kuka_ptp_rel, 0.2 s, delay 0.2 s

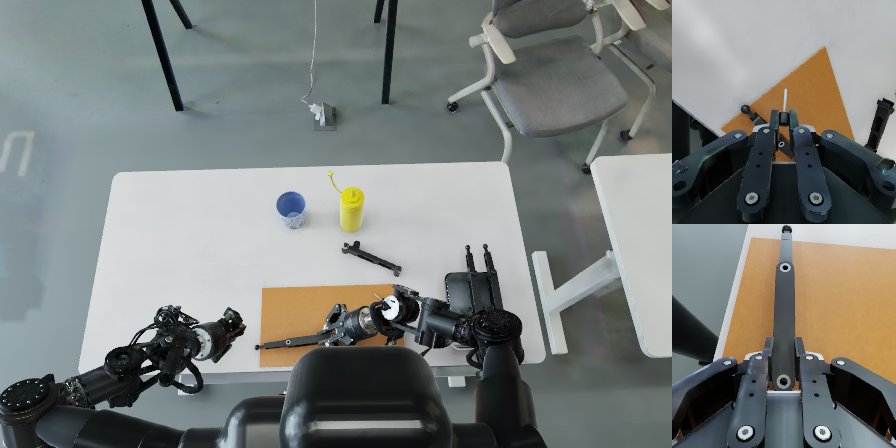R joints 52 -5 -4 59 39 -5 -30, 266 39 35, -9 67 -74, 99 14 0, 20. L joints -34 64 -15 -119 13 18 26, 271 239 117, 36 -31 -88, 79 -41 46, 12. Camera 34 -2 1272, 41 1 -91, 0 -100 -1

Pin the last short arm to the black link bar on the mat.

R: GRIP(7.6)
L: PTP_REL {A1 5.43, A2 -3.60, A3 -4.07, A4 2.43, A5 -16.66, A6 -0.10, A7 -5.33}
L: GRIP(0.0)
